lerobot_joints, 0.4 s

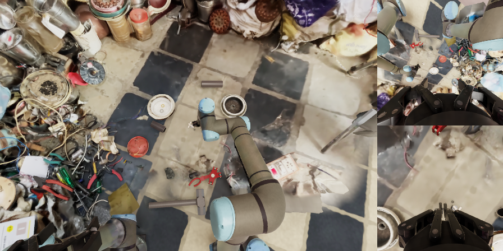R joints 94 -58 87 -119 -91 -4, 657 -132 78, 0 0 -100, -14 99 0, 7. L joints 0 -107 32 -15 -62 -91, 258 225 724, 47 2 -88, -3 100 1, 87. Camera 320 -19 1151, 31 -3 -95, -7 -100 0
{"right_j1.pos": 93.6, "right_j2.pos": -58.2, "right_j3.pos": 87.1, "right_j4.pos": -119.5, "right_j5.pos": -90.6, "right_j6.pos": -3.5, "right_grip.pos": 8, "left_j1.pos": 0.4, "left_j2.pos": -106.6, "left_j3.pos": 31.9, "left_j4.pos": -14.9, "left_j5.pos": -62.0, "left_j6.pos": -90.5, "left_grip.pos": 99}

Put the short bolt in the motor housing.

{"right_j1.pos": 87.8, "right_j2.pos": -51.3, "right_j3.pos": 74.5, "right_j4.pos": -113.7, "right_j5.pos": -90.6, "right_j6.pos": -7.3, "right_grip.pos": 0, "left_j1.pos": 0.4, "left_j2.pos": -106.6, "left_j3.pos": 31.9, "left_j4.pos": -14.9, "left_j5.pos": -62.0, "left_j6.pos": -90.5, "left_grip.pos": 99}
